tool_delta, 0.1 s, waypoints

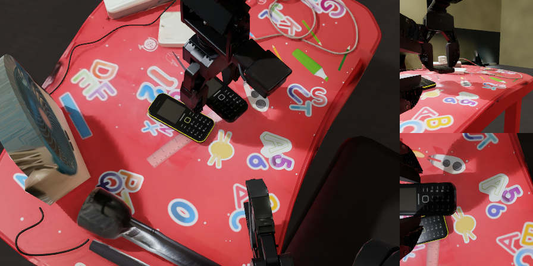R 25 933 473, 3 100 -3, -72 0 -70, 50. L 80 888 280, -14 18 97, 2 98 -18, 32. Camera 985, 0 92 39, 100 0 0

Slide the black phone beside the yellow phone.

R466485510502495476489 L501501500500500501499
